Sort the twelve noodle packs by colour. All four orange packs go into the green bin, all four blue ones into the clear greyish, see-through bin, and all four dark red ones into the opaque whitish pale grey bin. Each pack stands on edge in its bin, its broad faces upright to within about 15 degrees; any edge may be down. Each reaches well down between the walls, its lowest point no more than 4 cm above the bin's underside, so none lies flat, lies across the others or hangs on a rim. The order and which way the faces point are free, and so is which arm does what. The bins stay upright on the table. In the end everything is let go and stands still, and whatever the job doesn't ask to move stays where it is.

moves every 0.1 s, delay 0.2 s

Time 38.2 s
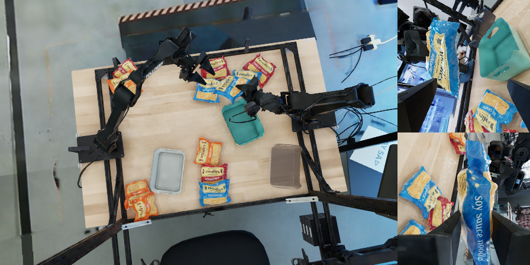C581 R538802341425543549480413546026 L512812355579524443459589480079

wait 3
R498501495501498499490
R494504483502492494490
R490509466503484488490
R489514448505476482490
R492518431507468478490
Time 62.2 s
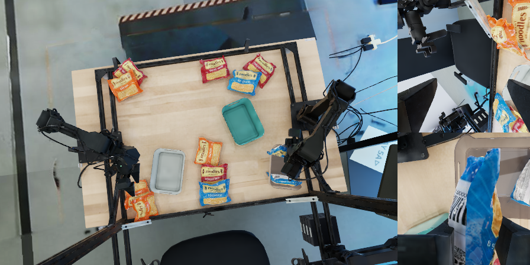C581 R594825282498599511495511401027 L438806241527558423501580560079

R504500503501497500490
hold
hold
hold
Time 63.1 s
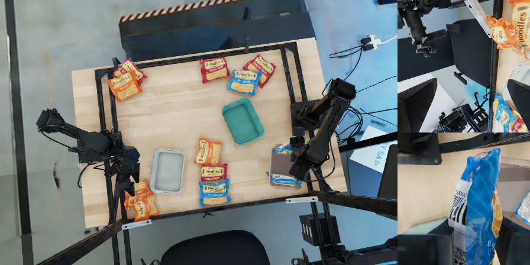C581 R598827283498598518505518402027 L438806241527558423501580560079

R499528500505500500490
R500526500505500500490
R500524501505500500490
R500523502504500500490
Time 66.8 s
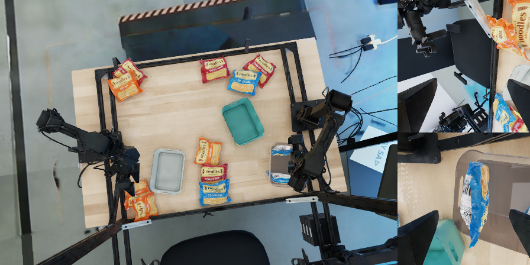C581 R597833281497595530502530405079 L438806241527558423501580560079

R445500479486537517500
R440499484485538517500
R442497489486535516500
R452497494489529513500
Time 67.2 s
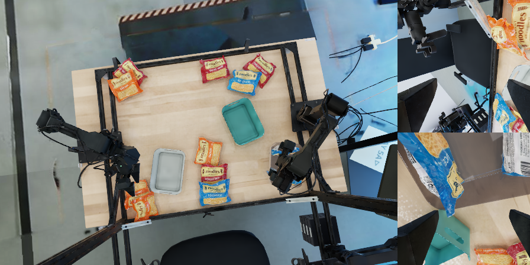C581 R579834272487598517456510411079 L438806241527558423501580560079

R469498498493519509500
R488499500497508503500
R497500500
hold
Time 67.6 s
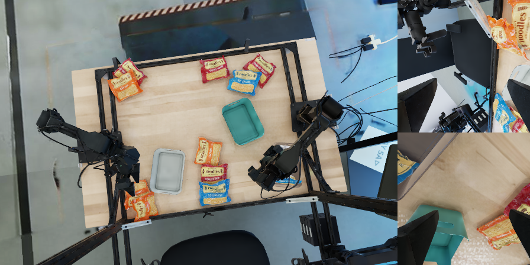C581 R563833270476597510428490431079 L438806241527558423501580560079

hold
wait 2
R494501500499503502500
R480504499496512506500
R460507501491523510500
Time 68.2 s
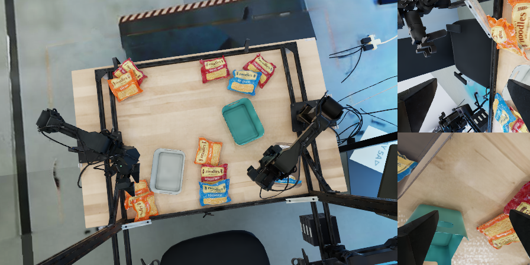C581 R562833270476597510427490432079 L438806241527558423501580560079

R443509506486533514500
R434509512484537517500
R434508518483538518500
R439506522484535517500
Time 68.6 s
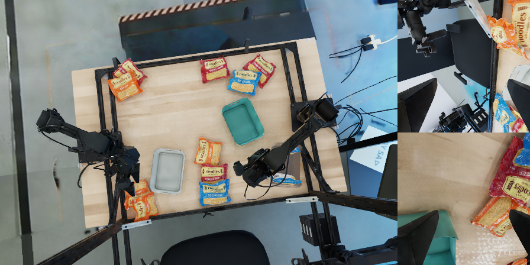C581 R545837271465593507412470463079 L438806241527558423501580560079

R452505522487529514500
R470503516492518509500
R488501507497507503500
R498500502
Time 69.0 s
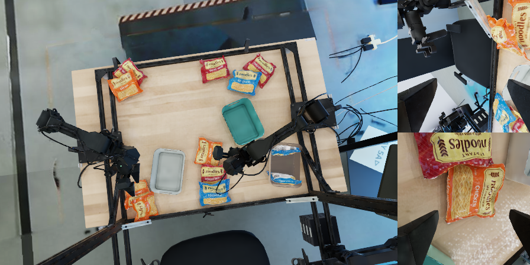C581 R523840279449586509415448511079 L438806241527558423501580560079

hold
hold
hold
hold
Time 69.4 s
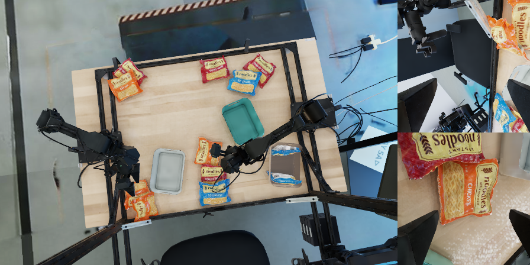C581 R521840280448585510416447514079 L438806241527558423501580560079

hold
R498515499500501500500
R495530498500502500500
R496524499
R496521500500502500500
R496525499
R496524500
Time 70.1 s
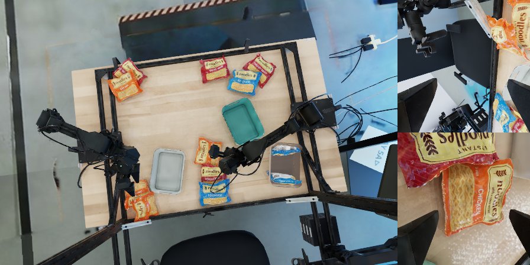C581 R520848279449585511416448515079 L438806241527558423501580560079

R495515501
R489507503
R485504504
R485503503498500494500
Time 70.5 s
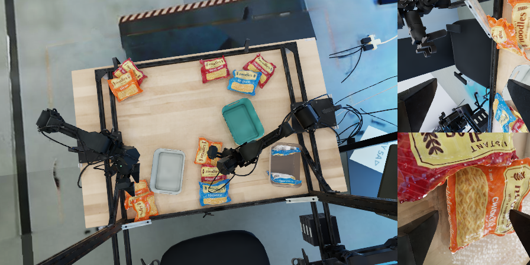C581 R518856279449585512416448516079 L438806241527558423501580560079

R488505502497501489500
R491507502496501483500
R493509501496500481500
R493509502495500480500
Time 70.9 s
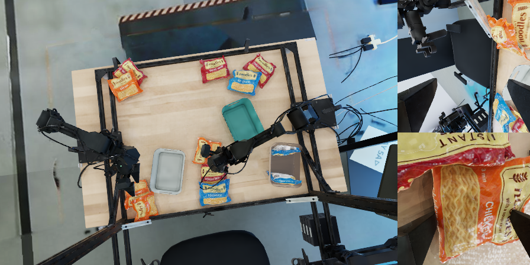C581 R513858280458590510412457518079 L438806241527558423501580560079

R494510502495500480500
R494509502496500481500
R495511502497500482500
R496508502500500497494
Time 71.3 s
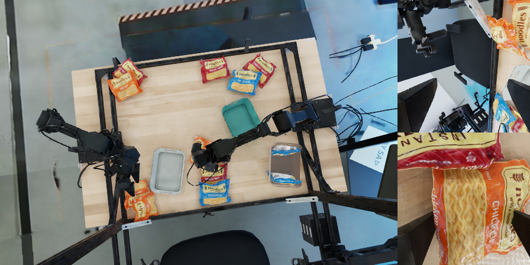C581 R509860281482598504404482521079 L438806241527558423501580560079

R496504502503500511494
R497503502505500517489
R495500502505500518491
R495498503504500519484
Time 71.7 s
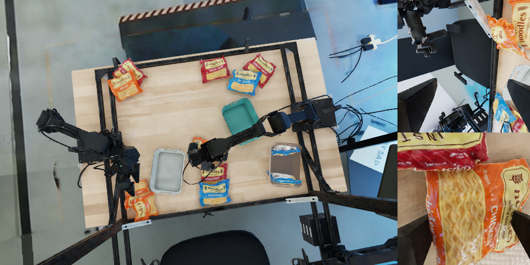C581 R507860281480598504404480520076 L438806241527558423501580560079

R494497503504500520487
R495498503505500520480
R496498503505501520485
R496498502505501520479
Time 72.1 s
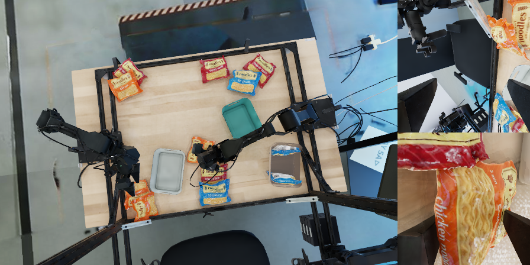C581 R505860282455589509413454518058 L438806241527558423501580560079

R496497502504500519485
R497496501503500511474
R498496501501500504479
R498495500500500500473
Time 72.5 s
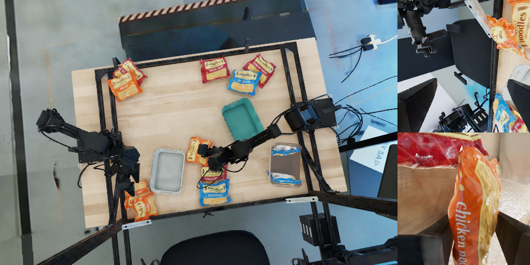C581 R502859283433573514428432514035 L438806241527558423501580560079

R498496501500500500474
R498492500500500500469
R499491500500500500469
R499482500500500501469
